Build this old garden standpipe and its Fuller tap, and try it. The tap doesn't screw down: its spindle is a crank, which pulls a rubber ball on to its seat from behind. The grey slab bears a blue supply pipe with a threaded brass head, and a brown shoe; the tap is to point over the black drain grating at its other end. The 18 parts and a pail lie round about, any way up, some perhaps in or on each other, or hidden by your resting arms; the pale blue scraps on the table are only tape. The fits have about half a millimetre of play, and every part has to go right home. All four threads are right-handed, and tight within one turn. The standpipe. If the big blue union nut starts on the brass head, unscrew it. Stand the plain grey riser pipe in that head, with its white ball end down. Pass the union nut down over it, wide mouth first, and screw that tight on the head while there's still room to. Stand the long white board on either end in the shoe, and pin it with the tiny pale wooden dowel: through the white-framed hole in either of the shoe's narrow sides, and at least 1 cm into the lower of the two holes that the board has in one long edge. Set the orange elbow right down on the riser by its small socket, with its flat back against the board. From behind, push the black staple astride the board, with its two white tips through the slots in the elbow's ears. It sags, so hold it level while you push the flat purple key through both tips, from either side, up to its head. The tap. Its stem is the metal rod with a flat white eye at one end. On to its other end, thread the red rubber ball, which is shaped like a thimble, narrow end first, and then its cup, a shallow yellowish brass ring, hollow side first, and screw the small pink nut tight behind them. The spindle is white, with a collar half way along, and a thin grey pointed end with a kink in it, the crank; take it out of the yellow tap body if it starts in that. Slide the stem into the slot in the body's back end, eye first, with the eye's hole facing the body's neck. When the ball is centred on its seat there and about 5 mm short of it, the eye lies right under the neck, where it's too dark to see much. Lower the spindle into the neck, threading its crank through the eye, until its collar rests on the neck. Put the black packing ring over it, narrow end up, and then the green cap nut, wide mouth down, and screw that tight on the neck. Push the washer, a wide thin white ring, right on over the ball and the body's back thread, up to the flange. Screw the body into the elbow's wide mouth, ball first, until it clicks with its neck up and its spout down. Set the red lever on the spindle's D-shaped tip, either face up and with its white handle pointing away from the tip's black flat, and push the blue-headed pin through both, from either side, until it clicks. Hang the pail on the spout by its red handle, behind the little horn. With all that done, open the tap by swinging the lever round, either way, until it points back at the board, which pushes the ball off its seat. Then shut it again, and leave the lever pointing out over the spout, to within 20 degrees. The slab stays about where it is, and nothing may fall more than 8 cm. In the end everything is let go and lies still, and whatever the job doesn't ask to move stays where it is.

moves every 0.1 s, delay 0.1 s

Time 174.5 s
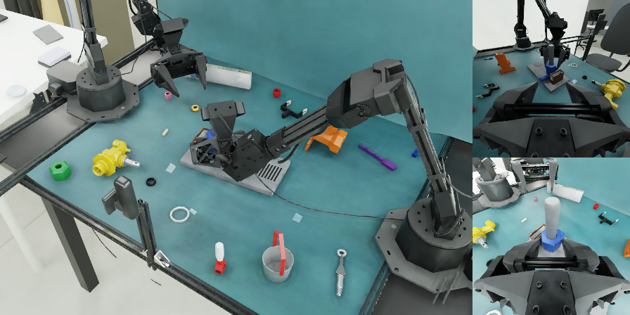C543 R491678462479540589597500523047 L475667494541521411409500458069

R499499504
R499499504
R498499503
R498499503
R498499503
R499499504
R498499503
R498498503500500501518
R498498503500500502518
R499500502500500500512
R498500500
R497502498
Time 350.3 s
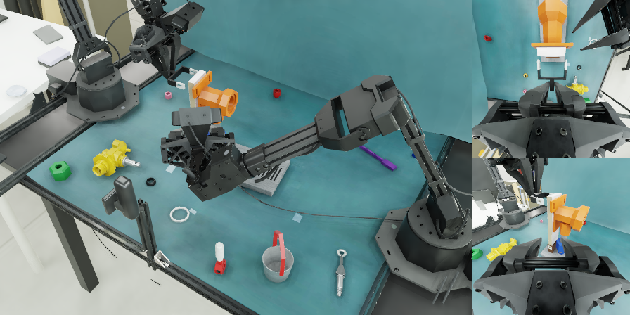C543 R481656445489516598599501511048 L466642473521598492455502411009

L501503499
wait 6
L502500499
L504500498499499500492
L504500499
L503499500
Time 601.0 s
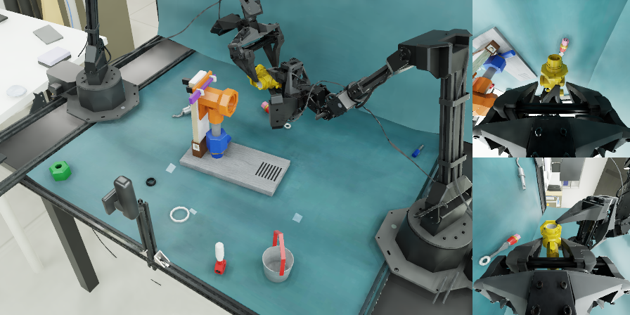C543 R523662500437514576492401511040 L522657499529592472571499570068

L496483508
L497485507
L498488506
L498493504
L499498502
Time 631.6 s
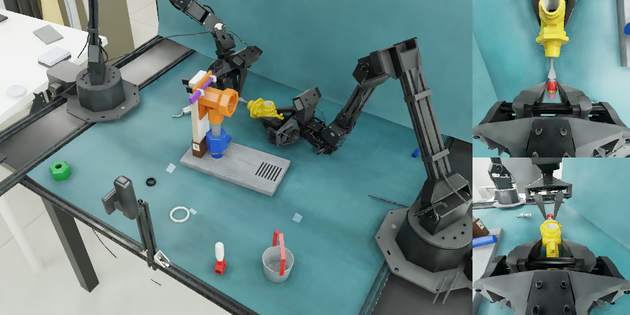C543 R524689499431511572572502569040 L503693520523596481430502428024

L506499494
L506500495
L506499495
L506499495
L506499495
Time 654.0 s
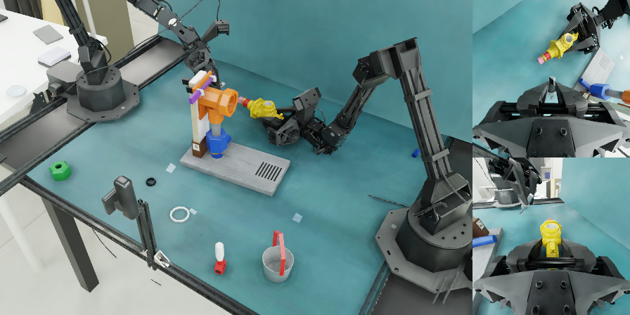C543 R524689499431511572572502569040 L494675506556581484512472405013

L520485496505501484490
L519485496505501485490
L518487497504501486490
L517488497504501487490
L517489497505501487490
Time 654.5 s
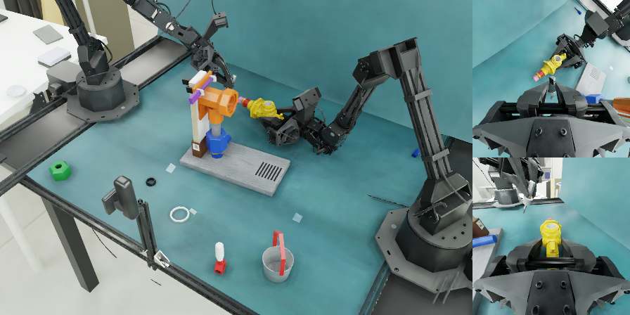C543 R524689499431511572572502569040 L502669504571569487505476403013

L518489497505500487490
L519488496505500487490
L520486497506499486490
L522484497506499486490
L523482496505499485490
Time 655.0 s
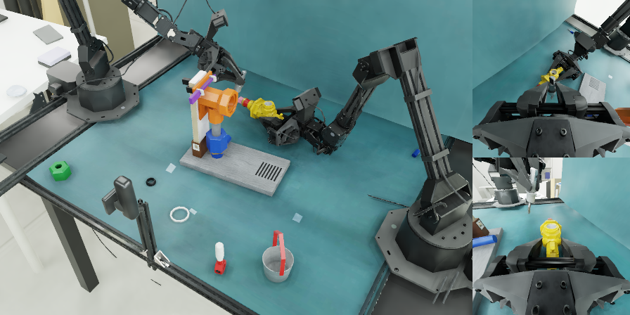C543 R524689499431511572572502569040 L510664502584554491500483401013

L523482497505499486490
L523482497506498486490
L524482496507498485490
L525481495507498484490
L523482495506498486490
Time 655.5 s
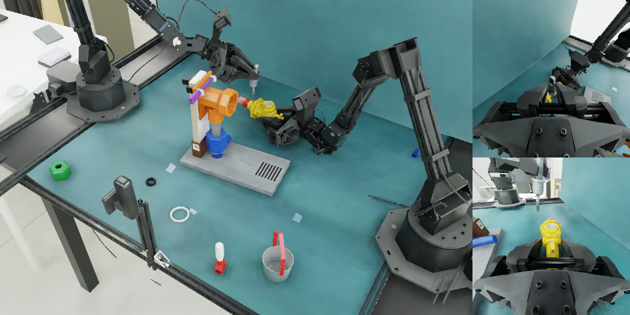C543 R524689499431511572572502569040 L519659500592539496500491400013

L516486497504498490490
L514491498504498492490
L513494498503498492490
L511496498503499493490
L508497499502499495490
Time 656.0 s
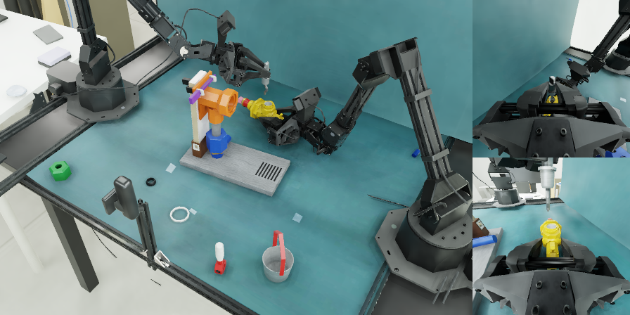C543 R524689499431511572572502569040 L525656499596527501502497400013

L505499499501500496490
L503502499
L502503499
L502503499
hold
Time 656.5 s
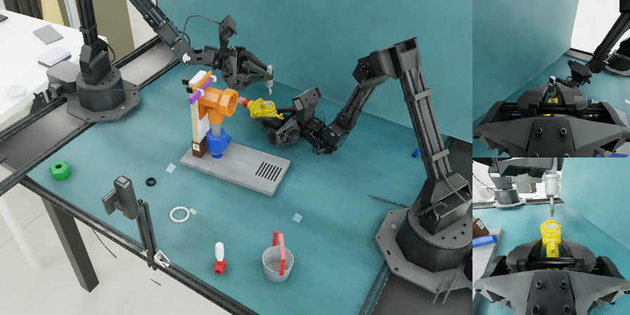C543 R524689499431511572572502569040 L527659499597525501502498400013

L500498499
L500496499
L500496500
L500496500
L500496500
L500496500
L500496500
L500497500
L500497500
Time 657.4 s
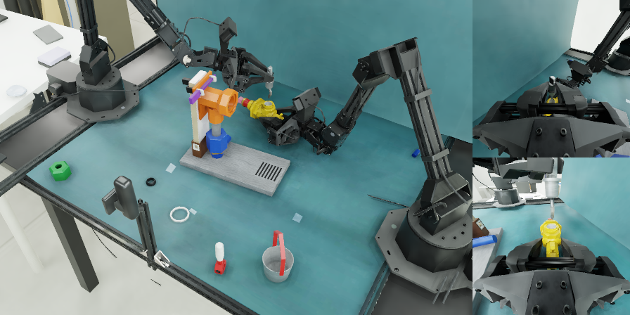C543 R524689499431511572572502569040 L527659498597524501502498400013

hold
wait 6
L498502500
L498505500499500500490
L498508500
L497511500499501502490
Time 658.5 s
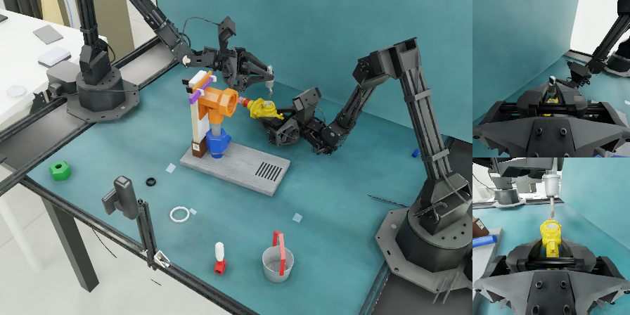C543 R524689499431511572572502569040 L527658498597522501502497400013

L497515500
L497516501
L498514502
L498510502
L498508502
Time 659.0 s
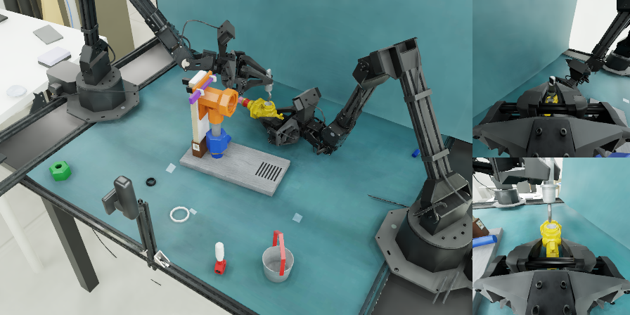C543 R524689499431511572572502569040 L526661497597523499500496400013

L499508502
L499507502
L499508502
L499507502
L499507502
L499507502
L499507502
L499507502
L499507502
L499505502
L499505502
L499502502
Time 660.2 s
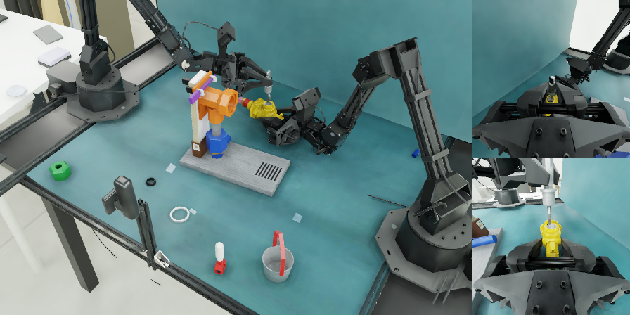C543 R524689499431511572572502569040 L526662498597524500500496400013

L499502502
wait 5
L501504502
L501508501
L501511501
L501512500
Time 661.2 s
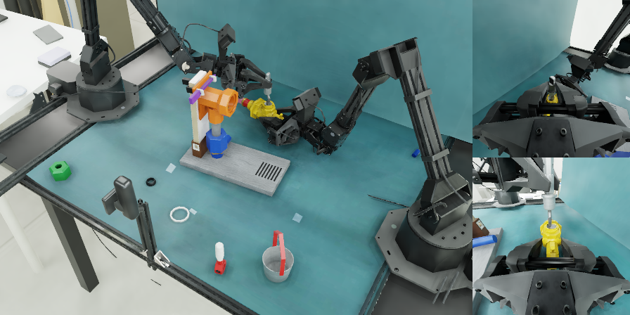C543 R524689499431511572572502569040 L526664498597525500501496400013

L501510500
L500509501
L500508501
L500508501
L501508500
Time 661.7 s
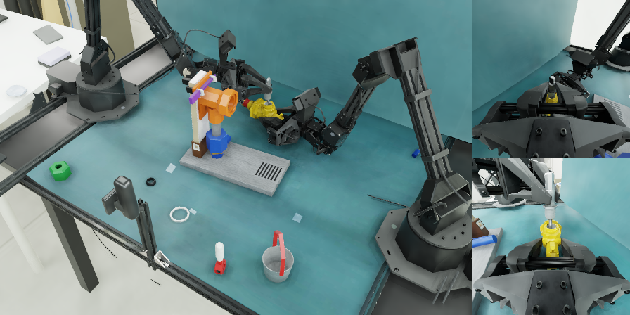C543 R524689499431511572572502569040 L526668498597525500501496400013

L500508500
L500505500
L500502500
hold
hold
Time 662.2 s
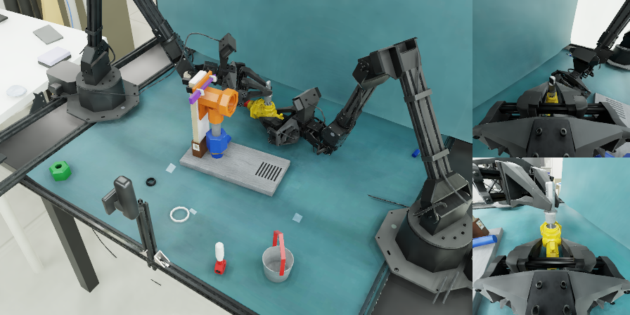C543 R524689499431511572572502569040 L526670498597525500501496400013

L501502500
L501504500
L501505500
L502504500
L502502500
hold
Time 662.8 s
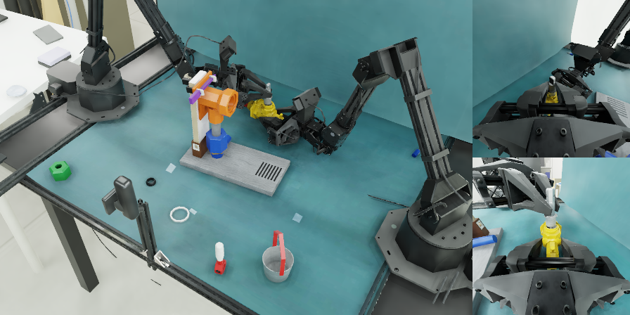C543 R524689499431511572572502569040 L526672498597525500501497400013

L502499499
L502499499
L502498499
L502499499
L502499499
L502498499
L502498499
L501499499
L502498499
L502498499
L502498499
L502500499
L502501498499501499490
L502502498
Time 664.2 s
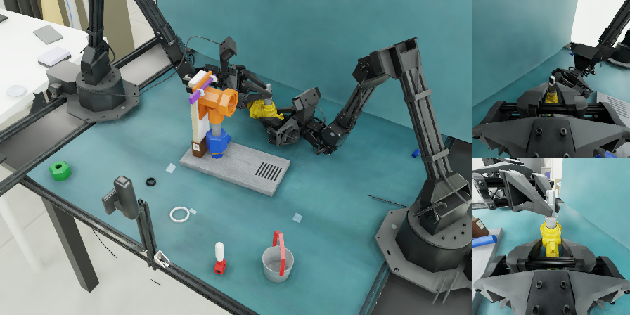C543 R524689499431511572572502569040 L527672498597525500501496400013

L502503499
L501502498
L502500499
L502499499
L501498499
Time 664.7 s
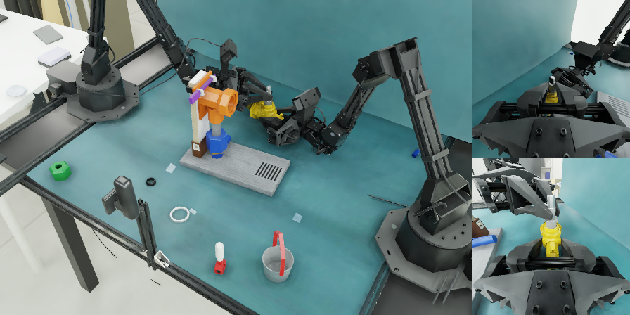C543 R524689499431511571572502569040 L527674498597525499500496400013

L501497499
L501497499
L501497499
L501498499
L501498498
L501497499
L501497499
L501498499
L501498499
L501498499500501498490
L500498499500501497490
L500498499
L499498498
L499501498
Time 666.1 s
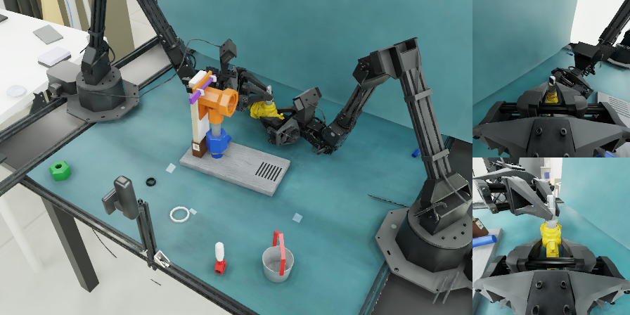C543 R525689499431511572572502569040 L527674498597523499500496400013

L499504498
L500505498
L499508498
R499501498 L499509497
L499510497
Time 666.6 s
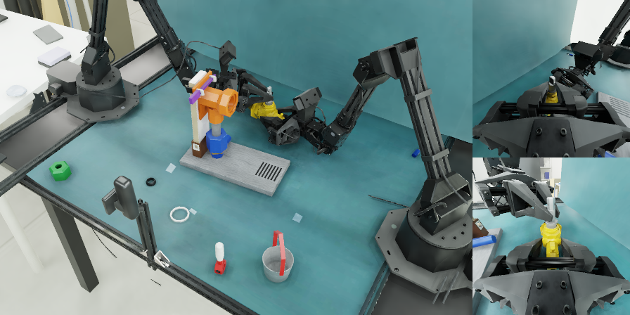C543 R525689499431511572572502569040 L527675498598522499500496400013

L499507497
R499501498 L499505497
L499503497
L499503497
R499501498 L499503497
L499503497
L499503497
L499503497
L499503497
L499502498
L499502498
L499502498
L499502498
L499502498
L499502499
L499502499
L499502498
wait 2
L500502499
L500504499
L500504499
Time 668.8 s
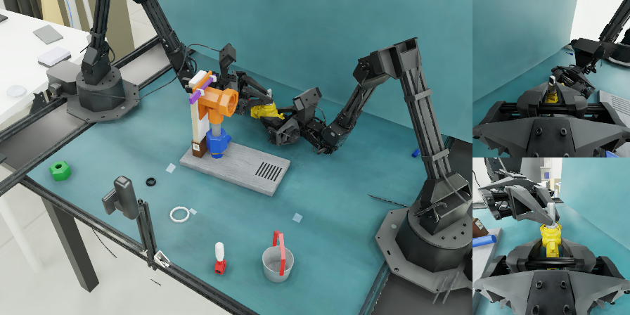C543 R525689499431511572572502569040 L527676498598521499500496400013

L499504499
L499504499
L499504499
L499503499
L499503499
L499503499
L499503499
L499503499
L499503499
L499503499
L499503499
L499503499
L499502499
L499500499
hold
R499501498
hold
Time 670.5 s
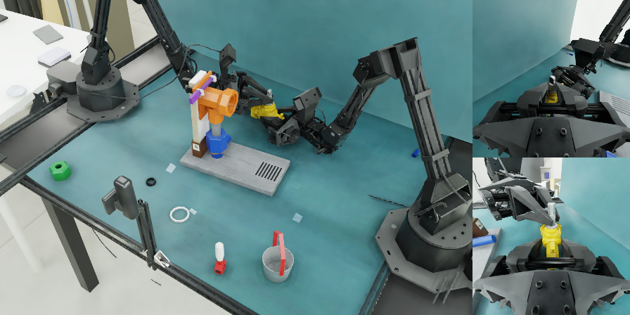C543 R525689499431511572572502569040 L527676498598521499500496400013

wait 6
R499501498
R499501498
hold
hold
L499500499500501501515
L499500499500501501515
L499499499501500500512
R499501498 L500497502
L500497503
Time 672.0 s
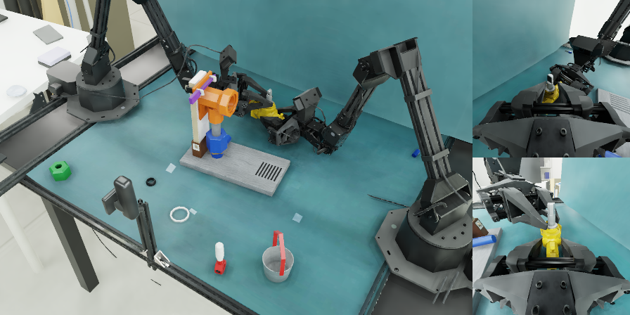C543 R525689499431511572572502569040 L527677497597523497498496400027

L501496504
L501497504
L501497504
L501496504
L501496505
L501496505
L501496503
L500497503
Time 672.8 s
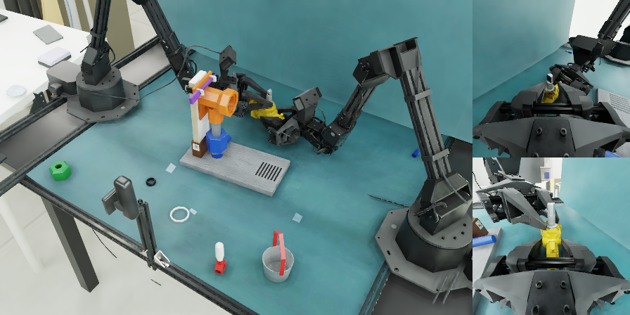C543 R525689499431511572572502569040 L527677497597522498499496400027

L500497503
L500497503
L500497503
L500497503
L500497503
L500497503
R499501498 L500497503
L500497503
L500497503
L500497503
L500497502
L500498502
L500498502
R499501498 L500498502
hold
hold
L500498501
hold
R499501498
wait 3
L489497499
L479495499
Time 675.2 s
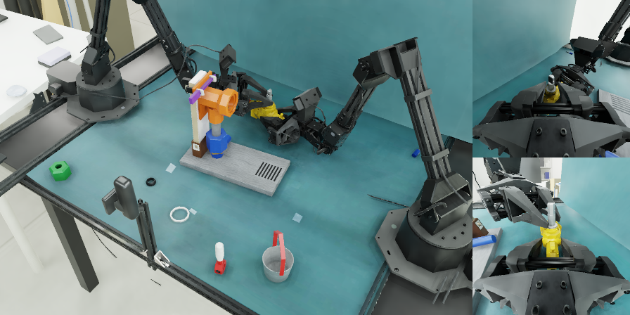C543 R525689499431511572572502569040 L526677498597522499500496400027

L477493498
L479494497500502501500
L475486500502504504500
L470479503504507508500
L469464508507510512500
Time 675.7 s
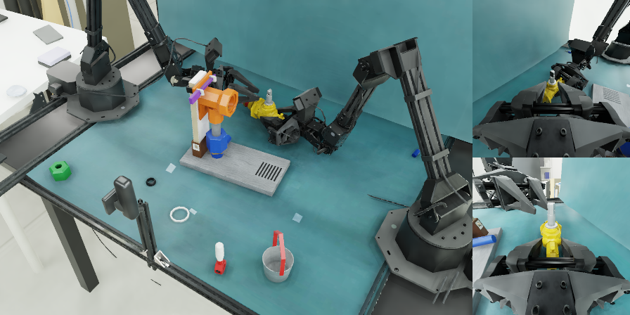C543 R525689499431511572572502569040 L515670498597525495496499400027

L470455514509511515500
L471453514509511515506
L470458511509510515506
L476468503507509512500
L483475499505506509500
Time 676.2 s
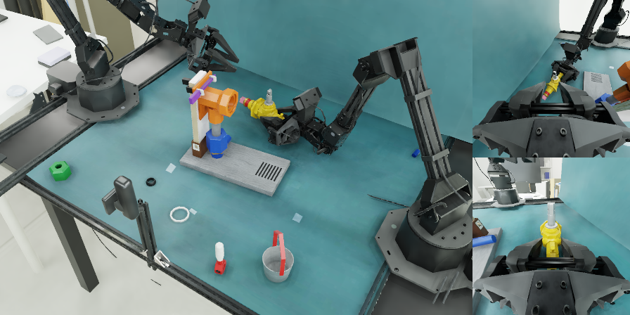C543 R525689499431511572572502569040 L501651504588545486480510403032

L482481493505506509500
L479481488505507509500
R499501498 L475485479505508509500
L473490472506509510500
L472493469507509511500
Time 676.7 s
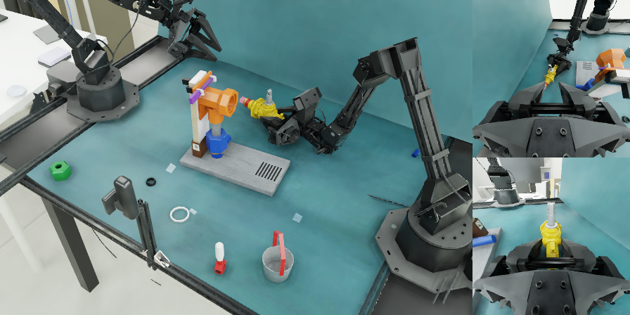C543 R525689499431511572572502569040 L489644499580557482469513406032

L483495479505507507500
R499501498 L484497478505506507505
L481498476505506508505
L481498473505507508500
L485499477505506506500
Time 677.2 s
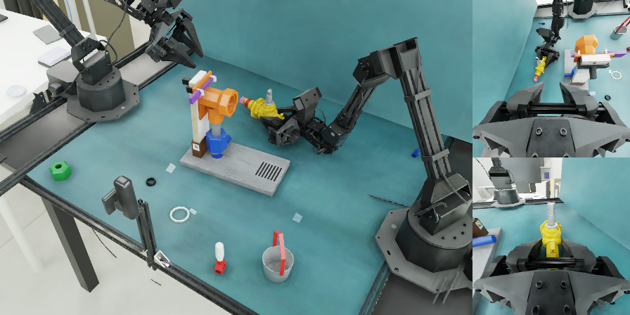C543 R525689499431511572572502569040 L479643490572566479459516410037

L489499481504504506500
L487498479504505506500
L485499477505505507500
L484500476505505507500
L484500476505505507500
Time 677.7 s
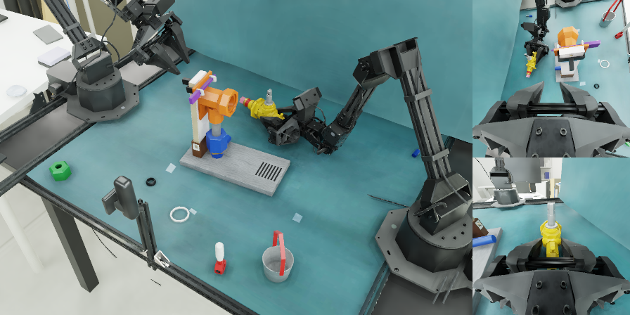C543 R525689499431511572572502569040 L470643482563574478450517415037

L486500478505505507500
L487500479505504506500
L487501479505504506500
L486501478505505506500
L481501473506506508505
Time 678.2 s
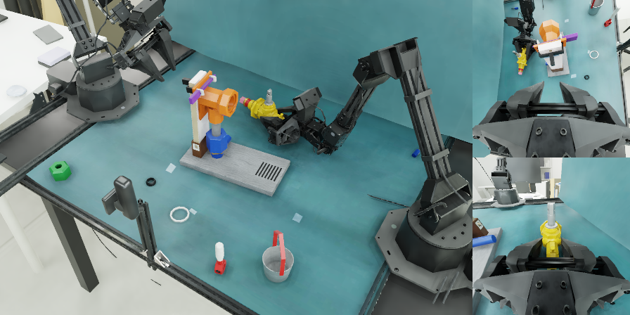C543 R525689499431511572572502569040 L463643475556580478444517419037

R499501498 L476501469507506509505
L473502465507507510505
L472503464507508510500
L472503465507508510500
R499501498 L481503474506505508500
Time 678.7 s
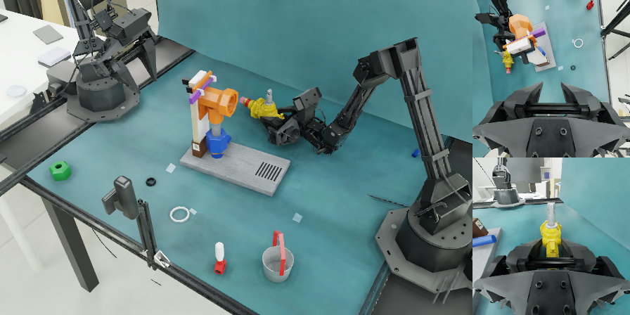C543 R525689499431511572572502569040 L450643462542589480432515428044

L483509473506505508500
R499501498 L484514469507505509500
L486514471506505507500
L490514476505505506500
L494515480504505505500
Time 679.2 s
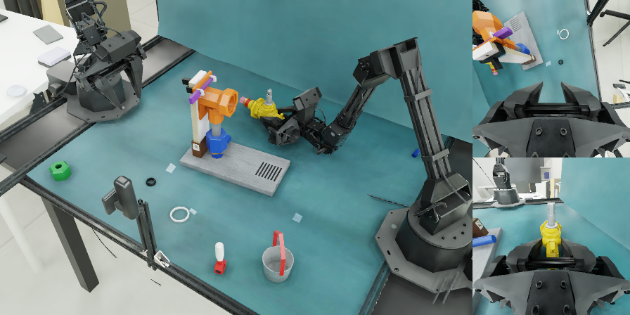C543 R525689499431511572572502569040 L443648453530594483425513435044

L499524478505506507500
L503532476507507509500
L505528481506504508500
L509529484505504507500
R499501498 L512533484506505508500
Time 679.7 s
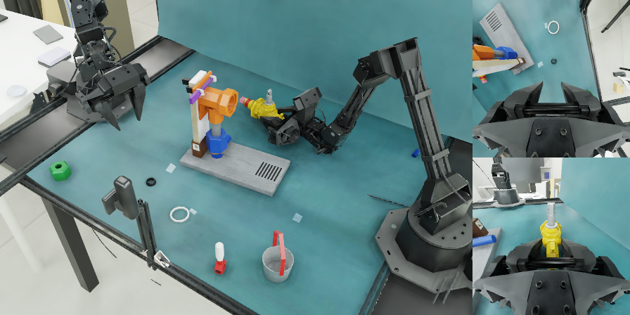C543 R525689499431511572572502569040 L443658447520597488419510443044

L515538484507506510500
R499501498 L512528488505504507500
L511528489504504507500
L510529488504505507500
R499501498 L511529490505504507500
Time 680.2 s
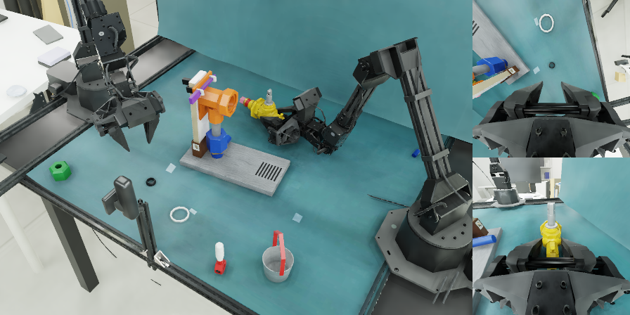C543 R525689499431511572572502569040 L448671443508599494413504451044

R499501498 L510524491504503506500
L507520492503502505500
R499501498 L505518494502501504500
R499501498 L504515494502501503500
L503511495
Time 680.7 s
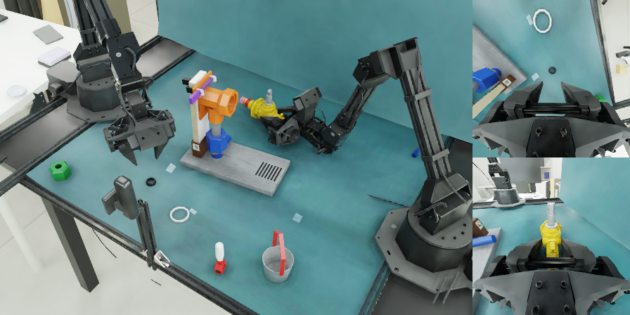C543 R525689499431511572572502569040 L451680441501600499410500456044

L502510496
R499501498 L502510496
L501511497
L501511497
L500512499
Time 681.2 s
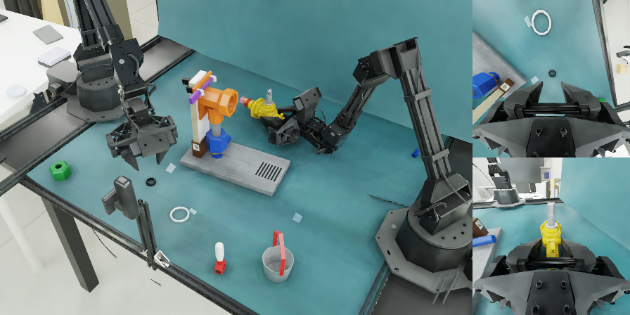C543 R525689499431511572572502569040 L451683439501600498410500457044

R499501498 L500510500
R499501498 L499508501
L499506501
R499501498 L499506501
L499506501
L499506501
L499506501
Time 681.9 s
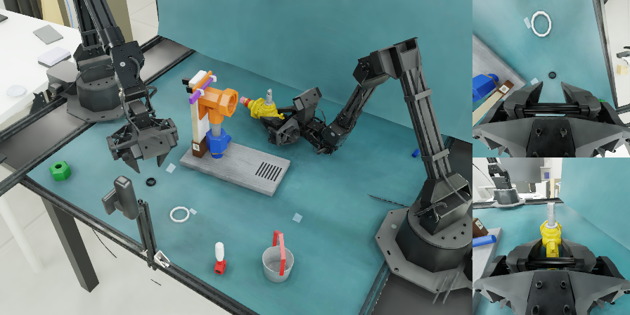C543 R525689499431511572572502569040 L452684439501600498410500457044

R499501498 L499504501
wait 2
R499501498
R499501498
R499501498
R499501498
hold
L501509499
R499501498 L501515499
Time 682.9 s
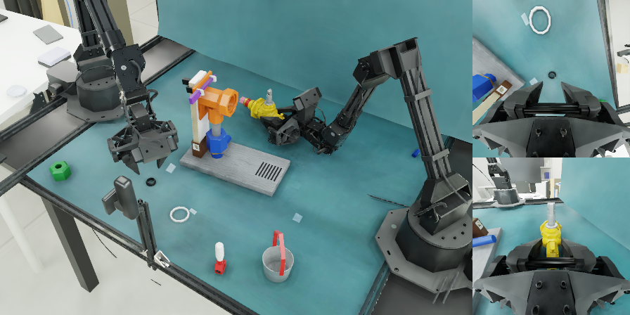C543 R525689499431511572572502569040 L451686439500600500410500456044

R499501498 L500517500
L499516502
L498515502
L498514503
L498511503
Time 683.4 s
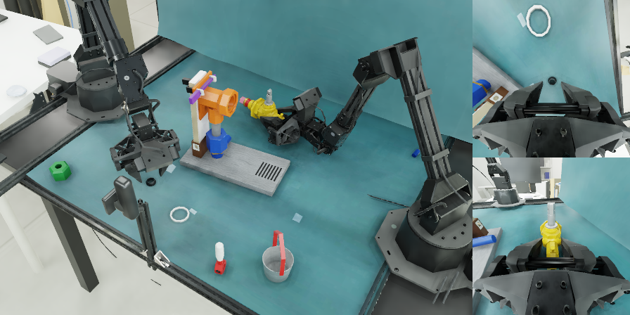C543 R525689499431511572572502569040 L452692438500600499410500456044

L498510503
L498510502
L498511503
R499501498 L498509503
R499501498 L498505503
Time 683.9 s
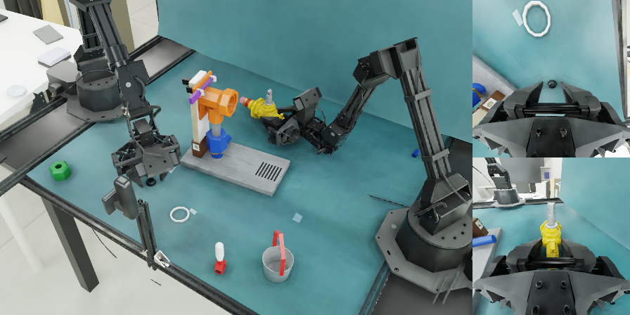C543 R525689499431511572572502569040 L452696438500600499410499456044

L498503502
R499501498 L498503503
R499501498 L498502503
L498502503
R499501498 L498502503
R499501498 L498502503
L498502503
R499501498 L498501503
R499501498 L498501503
R499501498 L498501502
R499501498 L498501502
L498501502
R499501498 L497502503
R499501498 L495503504
R499501498 L496503503
R499501498 L497501502
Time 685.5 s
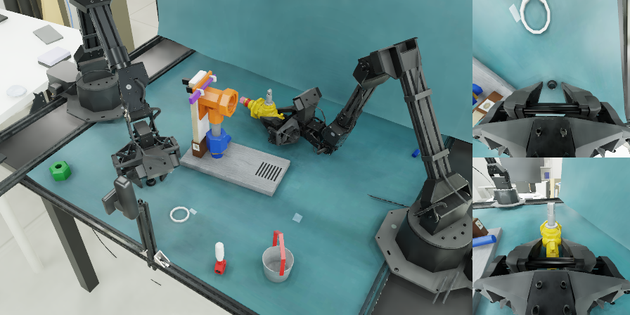C543 R525689499431511572572502569040 L451697439500600499410499456044

R499501498 L498500500
L500499499
R499501498
hold
R499501498 L500498499
L500498499
R499501498
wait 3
R499501498
R499501498 L500499498
R499501498
hold
R499501498
hold
hold
R499501498 L500500500500500500495
R499501498 L500499499500500500495
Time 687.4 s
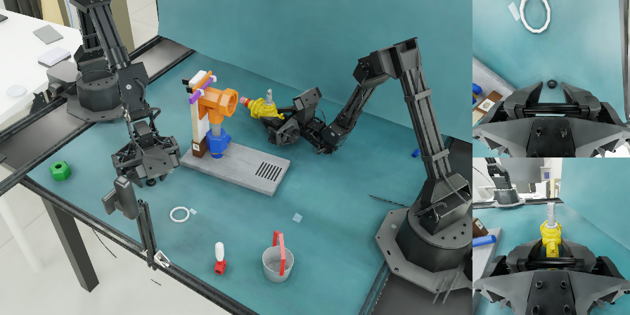C543 R525689499431511572572502569040 L451697439499600500410499456043

L500500500500500500494
R499501498 L500500500500500500494
L500500500500500500494
L500500500500500500494
R499501498 L500500500500500500494
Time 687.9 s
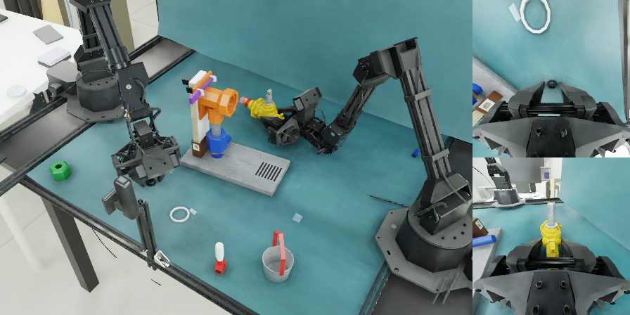C543 R525689499431511572572502569040 L451697439500600500410499456032

L500500500500500500494
L500500500500500500494
L500500500500500500494
R499501498 L499500500500500500494
R499501498 L500500500500500500494
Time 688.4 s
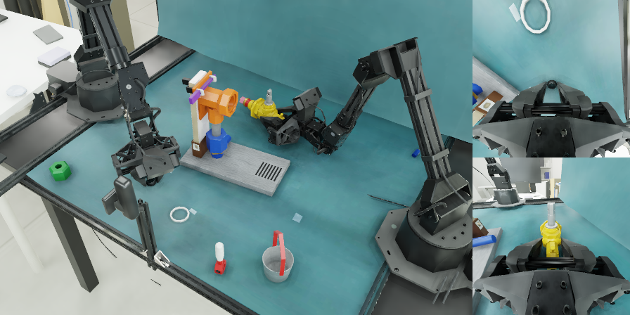C543 R525689499431511572572502569040 L451697439500600500410499456023

R499501498 L500500500500500500495
L500500500500500500495
L500500500500500500507
R499501498
R499501498
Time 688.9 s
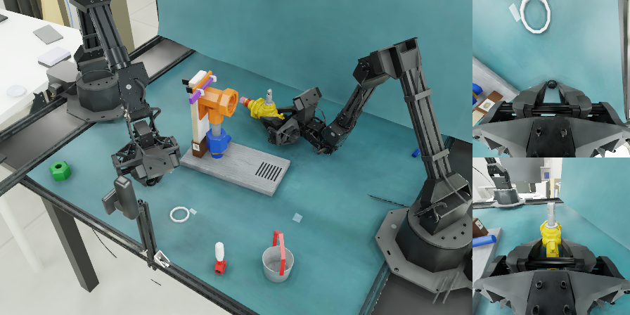C543 R525689499431511572572502569040 L451697439500600500410499456023

R499501498
R499501498
hold
R499501498
R499501498
R499501498
hold
R499501498
R499501498
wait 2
L500492500
L500485500
R499501498 L500476501499499499500
R499501498 L499470502499497499500
R499501498 L497462507499494499500
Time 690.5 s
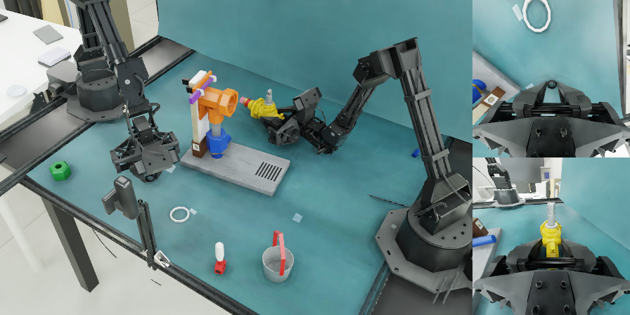C543 R525689499431511572572502569040 L451693440499600500410499455023

R499501498 L496456512499492500500
L496459512499493499500
R499501498 L497468511499494500500
L498472511499494500500
L499473512499494500500
